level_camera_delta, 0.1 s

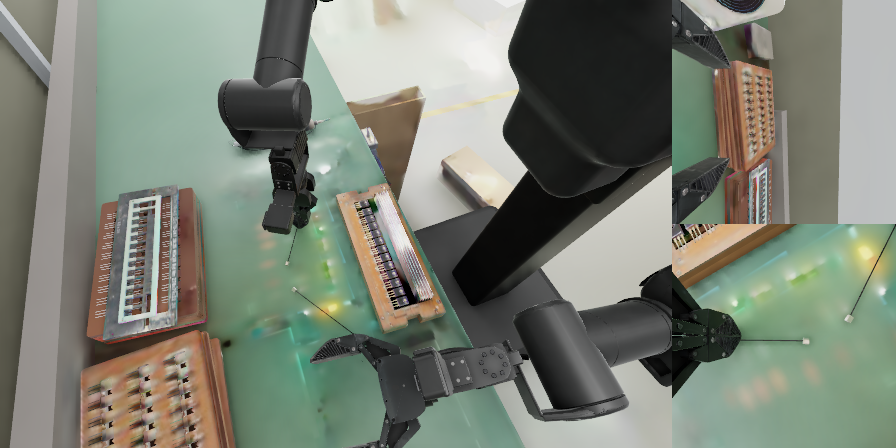R -89 703 417, 0 100 0, -98 0 18, 0. L -40 536 24, -95 26 -17, -18 -2 98, 108. Camera 724, 0 86 50, 100 0 0

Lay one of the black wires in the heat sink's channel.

R508449495498488489499
